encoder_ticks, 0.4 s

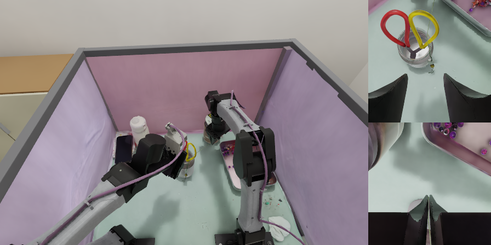R joints 10 116 103 -72 11 64, 388 -150 118, 11 -17 -98, -82 -57 0, 1. L joints -39 57 51 -28 2 1, 239 17 213, 63 -55 -54, -66 -75 1, 50. Camera -109 -3 806, 67 -2 -74, -4 -100 -1
2161,3365,3222,1225,2170,2779,1,1607,2695,2633,1735,2070,2061,50

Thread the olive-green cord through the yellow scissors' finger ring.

2139,3384,3319,1179,2219,2732,0,1607,2695,2633,1735,2070,2061,50
